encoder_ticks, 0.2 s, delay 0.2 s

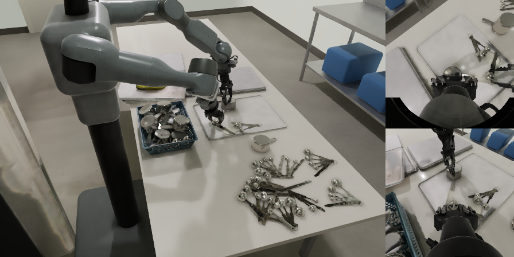R joints 14 80 -92 71 102 -22 15, 534 123 22, 31 38 -87, 78 -62 0, 49. L joints 156 74 -53 -37 -105 27 33, 650 258 48, 17 -14 -98, -65 -76 0, 89. Camera 110 -1009 928, 20 76 -62, 97 -26 -1
2203,2959,998,2855,3206,1803,2214,49,3822,2891,1443,1627,851,2357,2418,89

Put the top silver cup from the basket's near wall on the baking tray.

2306,2818,1033,3081,3284,1782,2337,50,3593,2820,1438,1299,800,2424,2252,89
